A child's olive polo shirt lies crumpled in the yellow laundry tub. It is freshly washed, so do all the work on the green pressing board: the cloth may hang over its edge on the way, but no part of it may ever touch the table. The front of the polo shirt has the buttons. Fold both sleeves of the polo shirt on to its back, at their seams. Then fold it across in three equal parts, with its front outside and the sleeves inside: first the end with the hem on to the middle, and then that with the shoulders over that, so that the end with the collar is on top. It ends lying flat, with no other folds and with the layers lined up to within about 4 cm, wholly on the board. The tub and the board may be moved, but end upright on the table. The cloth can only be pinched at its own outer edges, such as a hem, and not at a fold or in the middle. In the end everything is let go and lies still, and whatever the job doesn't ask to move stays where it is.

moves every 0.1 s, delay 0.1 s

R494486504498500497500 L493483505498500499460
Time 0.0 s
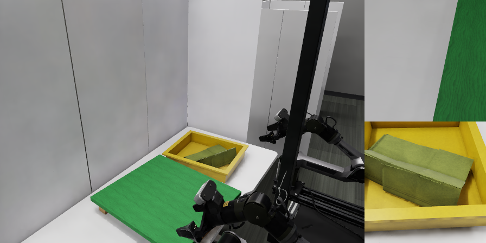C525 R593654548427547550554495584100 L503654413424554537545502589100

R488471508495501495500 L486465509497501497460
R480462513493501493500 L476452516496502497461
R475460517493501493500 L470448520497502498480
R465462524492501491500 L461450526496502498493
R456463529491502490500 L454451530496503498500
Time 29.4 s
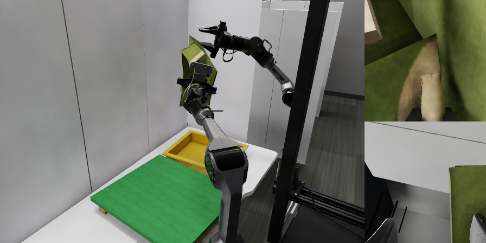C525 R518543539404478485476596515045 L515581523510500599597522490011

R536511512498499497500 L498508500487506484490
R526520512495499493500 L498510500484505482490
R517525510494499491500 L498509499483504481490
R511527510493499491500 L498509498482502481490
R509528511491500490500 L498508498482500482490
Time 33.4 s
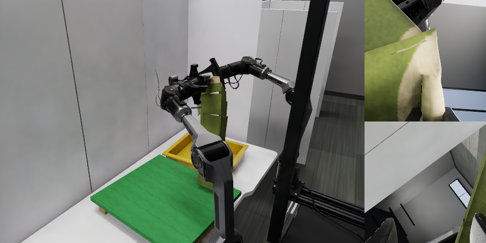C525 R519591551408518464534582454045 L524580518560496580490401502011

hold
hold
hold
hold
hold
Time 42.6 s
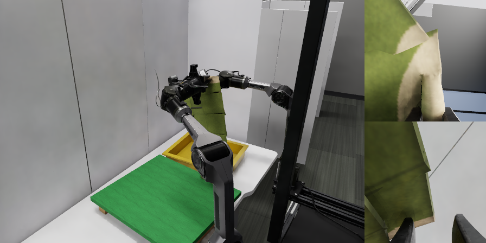C525 R498607543412517456455443569022 L524580518560496580490401502011

hold
hold
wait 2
R503500502
R506500504
R507500504
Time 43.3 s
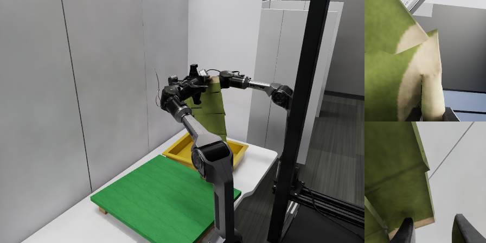C525 R499607544412518456454444569022 L524580518560496580490401502011

R508498503
R509496503
R510495503
R508495501
R505495499
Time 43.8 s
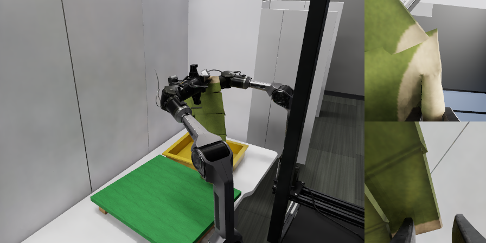C525 R501608546412518456454446570022 L524580518560496580490401502011

R503495498
R503495498
R503495498
R503495498
R502496499
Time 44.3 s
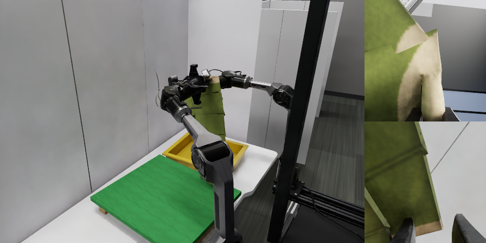C525 R501607546412518456454445570022 L524580518560496580490401502011

R501498499
hold
hold
hold
hold
R500500500500500500478
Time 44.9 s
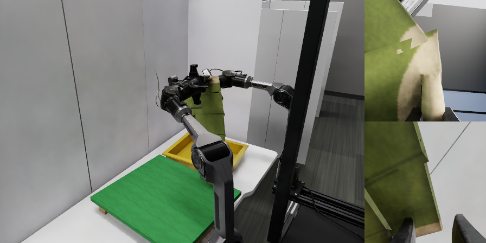C525 R502607546412517456454444569022 L524580518560496580489401502011

R500500500500500500478
R500500500500500500489
R500500500500500500489
R500500500500500500489
hold
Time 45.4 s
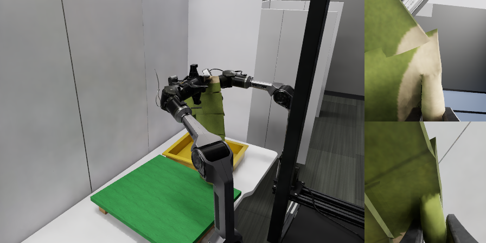C525 R502607546412517456454444569012 L524580518560496580489401502011

hold
hold
hold
hold
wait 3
R497490503506500502490 L499500499505500504490
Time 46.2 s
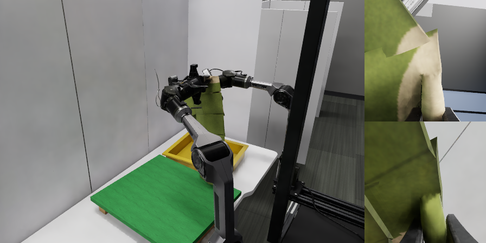C525 R502607546412517456454444569012 L524580518560496580489401502011

R494481507511500504490 L499499498511500508490
R492474509516500505490 L499499497515500510490
R490477510517500505490 L499499496516499511490
R489479509516500505490 L499498495517498511490
R489479508516500505490 L500498495517498511490
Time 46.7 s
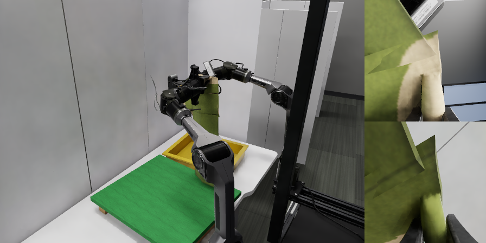C525 R500595548411517458460427555012 L524580517560488579502401484011

R490478506516500506490 L500498495516497512490
R491477505517501506490 L499498496514497513490
R491477502517500507490 L499498496513497514490
R492476501517499507490 L499499496512496514490
R493476500516502508490 L500500495511496514490
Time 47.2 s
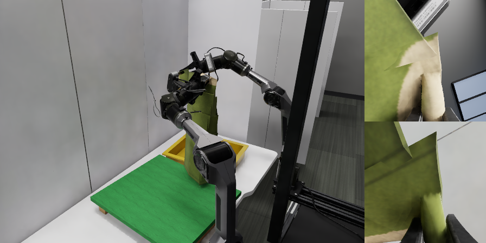C525 R498582550409516462470411535012 L523579515559483579520409465011

R494476498514504508490 L500500495511496515490
R494475497513507509490 L499500496511496515490
R494473498512510510490 L498500496510496515490
R494472497511512511490 L498500496510496515535
R496470496511513512490 L499501496510496515535
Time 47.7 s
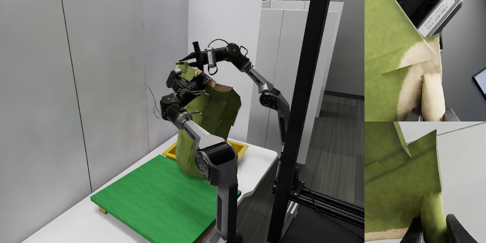C525 R497573547406513469481404518012 L523578514558483580539420454015

R498472496510516510490 L493504488506494510525
R497477497508519508490 L486507481501492505506
R496483499506520505490 L482509475498490501500
R494487501504521504490 L482509473498489500500
R494488502503520504490 L486511473493489504500
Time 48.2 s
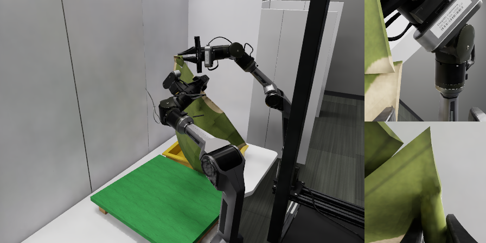C525 R495566543401509493490401506012 L518580505549484586552427456044

R495486501503519506490 L489512474489490508500
R497484501503518508490 L494514473485489511500
R497482500503518509490 L497518473482489512500
R497482500504517510490 L497520473481487511500
R497482499505516510490 L496521473481486511500
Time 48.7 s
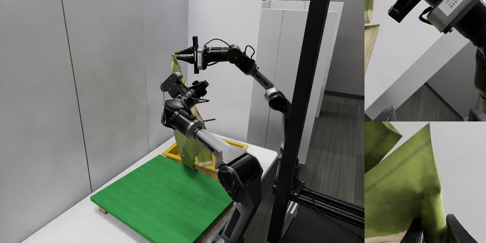C525 R494564542402505517495400503012 L515583493535505593569431478044

R495483497506516511490 L494520473482485510500
R493486496507515511490 L493520472483484510500
R493485495508515512490 L492520470484483509500
R493485493510514512490 L491520468484482509500
R492486492512515512490 L490521467484480508500
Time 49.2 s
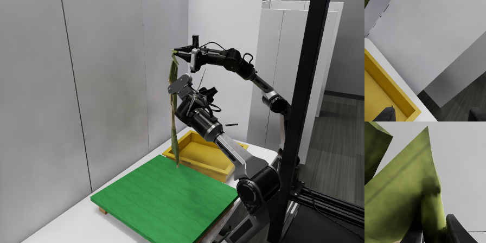C525 R492559542408492539506400493012 L514588479512529595581442507044

R492486491514515511490 L489523465484480508500
R494486491516514511490 L488525466485480507500
R496486492517513511490 L485527467485480507500
R498488493512508509490 L481529474486482507500
R498493494507504506490 L476529480486482508500
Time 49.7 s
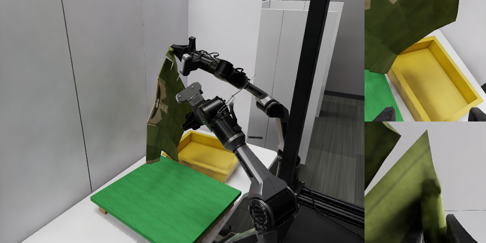C525 R490555540419472552514405471012 L512597465485548587582456538044

R497497494504500503490 L473529490486484509500
R497499494 L471529496487484511500
R497499494 L468529503488484513500
R499496495 L467530509489484515500
R499495495 L467527511490485518500
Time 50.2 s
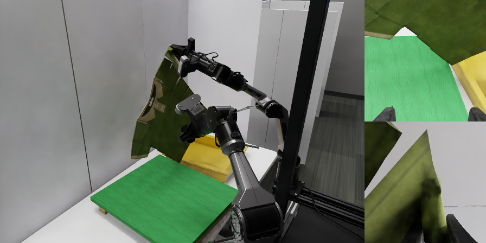C525 R489555539420470552515406469012 L503609462462558572578478559044

R499497496 L468527514490486520500
R499498497 L471525515491488521500
L473522515492489522500
L482514511495493516500
L485511511496494515500
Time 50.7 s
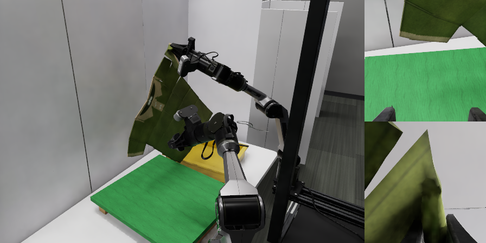C525 R489555538420468551517407468012 L493619465439554558570503571044

L486511511496495515500
L486511510496495515500
L490507509497497511500
L492506509497498510500
L493505508498499509500
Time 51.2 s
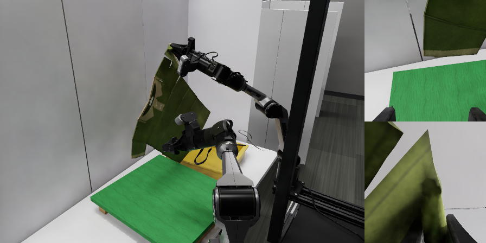C525 R489555538420468551517407468012 L488624467427546550563519575044

L493506508498499510500
L494506508498499509500
L494505508497499509500
L494505508497499509500
L496504507498499508500
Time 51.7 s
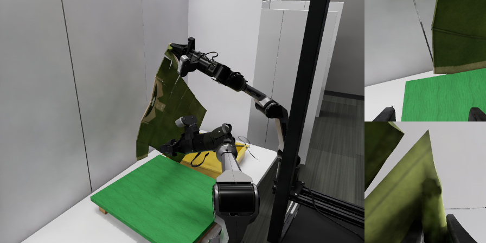C525 R489554538420468551517407468012 L485626469422540547560528575044

L497502506499500506500
L499501505500500504500
L500500505
L500500505
L500500505
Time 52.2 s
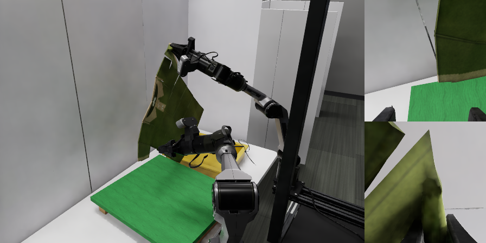C525 R489554538420468551517407468012 L484626469420538547558530575044

L500500504
hold
hold
hold
hold
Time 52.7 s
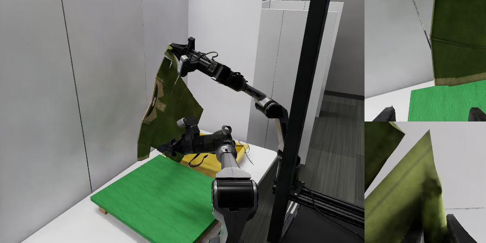C525 R489554538420468551517407468012 L485626470420536547558531575044

hold
hold
hold
hold
hold
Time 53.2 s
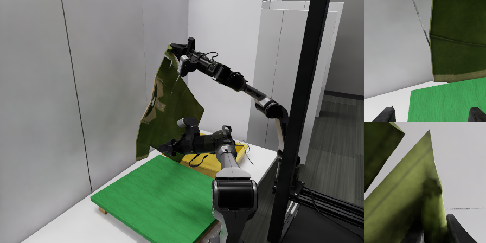C525 R489554538420468551517407468012 L485626470420536547558531575044

hold
hold
hold
hold
hold
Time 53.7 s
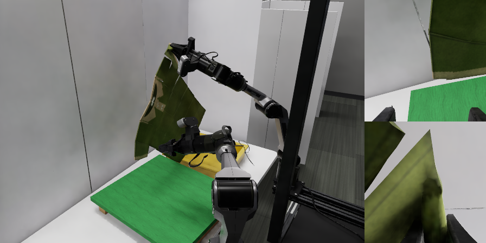C525 R489554538420468550517407468012 L485626470420536547558531575044

hold
hold
hold
hold
hold
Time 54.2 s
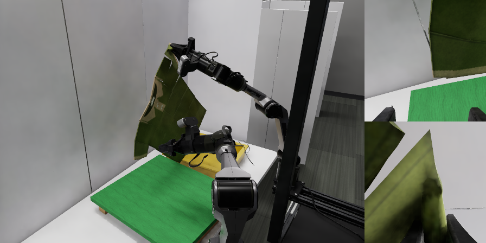C525 R489554538420468550517407468011 L485626470420536547558531575044

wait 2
L497505511501496498500
L494509523502492497500
L492510531505489496500
L489508532507486497500
L488507530510485498500
L487506529511485498500
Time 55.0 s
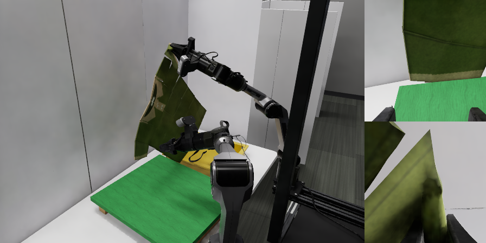C525 R489554538420468550517407468012 L483633484416539539550526582044

L479506521508486500500
L472505513505486502500
L465505504501486503500
L463504500499487503500
L462504498499488503500
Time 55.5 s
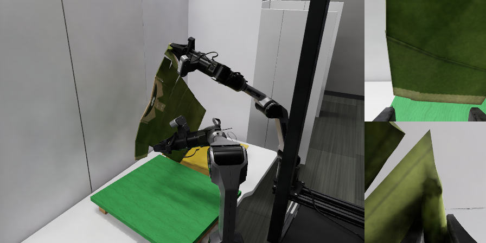C525 R489554538420468550517407468012 L474638491411537526535523591044

L462504498499488504500
L464503498499489504500
L469501498499491503500
L474499497500492503500
L482497496501494502500
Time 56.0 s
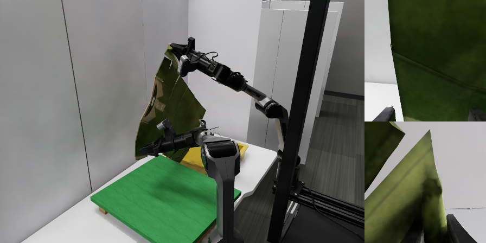C525 R489555538420468550517407468012 L461643491407534514524527593044

L484496496501495502500
L485496496501495502500
L486496497501496502500
L486496496501496502500
L487496496501496502500
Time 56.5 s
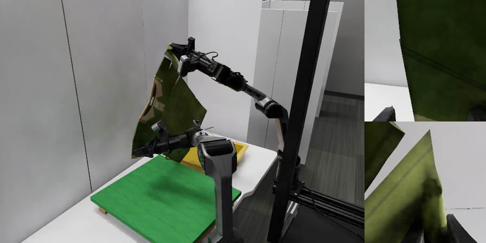C525 R489555538420468550517407468012 L457644491406533510520528594044

L487496497501496502500
L488496498501496502500
L490495497501497501500
L493494497502497501500
L495494496502498501500
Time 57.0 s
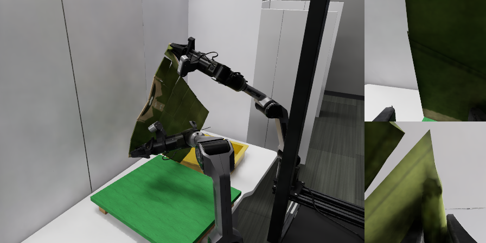C525 R489555538420468550517407468012 L454645491406533508518528594044

L496494497501498501460
L496494497501498501460
L496494497501498501471
L496495496501498501489
L498497497500499501489
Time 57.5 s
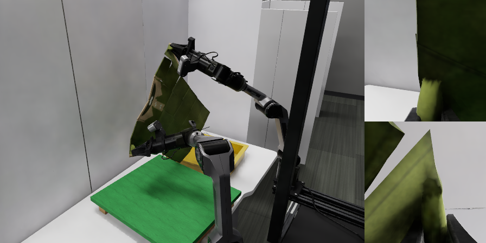C525 R489555538420468550517407468012 L453644491406532507517527595012

L499498498500499501489
L500498499
hold
hold
hold
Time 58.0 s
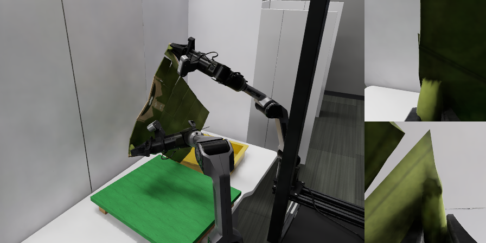C525 R489555538420468550517407468012 L453643491405531506515528595012

hold
hold
hold
hold
hold
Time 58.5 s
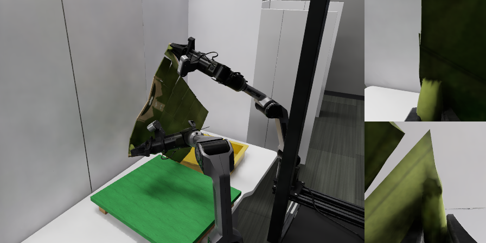C525 R489555538420468550517407468012 L453643491405531506515528595012

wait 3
R501498500497499502490 L497487495497503497490
R501495501495497505490 L494475490495505495490
R501494501494495507490 L491465486493508494490
R500493501493494507490 L491462485493509494490
R500494500495495506490 L494474490495508495490
R501494503496496505490 L494475490496508496490
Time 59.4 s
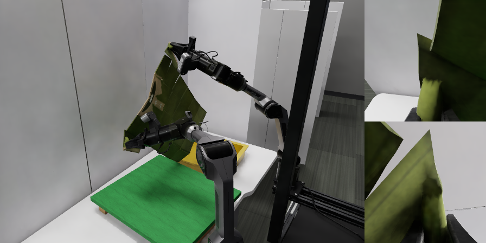C525 R489553537419466548524406475012 L449632485407536509521533592012

R501495504495496505490 L493472489496509497490
R502496504496497504490 L495475492497509498490
R502496504496496504490 L494471491496509499490
R503496504496496505490 L493468490496510500490
R504495505496497504490 L494471492497510501490
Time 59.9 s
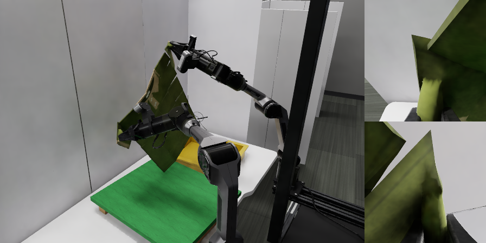C525 R488553537418465546530406483011 L445619478409540514530538587012

R506494505496497504490 L493468490497510502490
R507494506496496504490 L493465490497510503490
R506495506496496504490 L494468492497510504490
R504496507496497504490 L492466494496510506490
R501497509496498504490 L489463495496510507490
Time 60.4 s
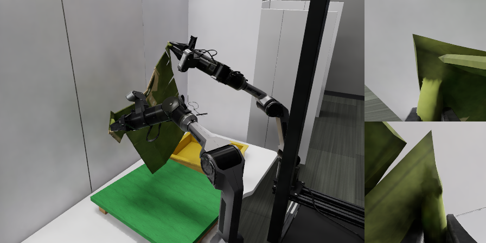C525 R488552538417464543535407490012 L440606472409537520536545582012

R501497509496498504490 L490467498497509506490
R497501511496498503490 L488465499495510508490
R493504512496498503490 L485464500494510510490
R493505511497499502490 L487471503495509509490
R488514512496499500490 L484476507492510509490
